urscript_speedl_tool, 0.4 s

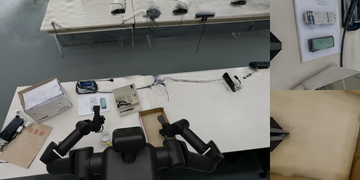R 211 1338 450, -14 95 26, 89 1 46, 8. L -297 1266 554, -3 79 61, 100 -1 6, 0. Camera 1366, -1 84 55, 100 1 0

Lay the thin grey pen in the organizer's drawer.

speedl(in_tool([0.143, -0.061, -0.118, 0.13, 0.18, -0.42]), a=5) # right
rq_move(255) # right
speedl(in_tool([0.000, 0.000, 0.000, 0.00, 0.00, 0.00]), a=5) # left
rq_move(255) # left
